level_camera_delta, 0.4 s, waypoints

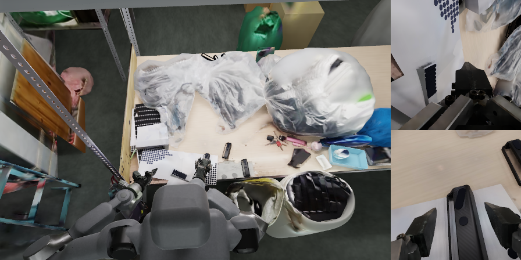R 70 1352 580, 20 58 79, 97 0 -25, 58. L -220 1250 475, 36 57 74, 25 -82 51, 0. Camera 1395, 0 86 51, 100 0 0

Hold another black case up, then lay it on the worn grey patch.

R504530503499500501501 L500500500500500500500
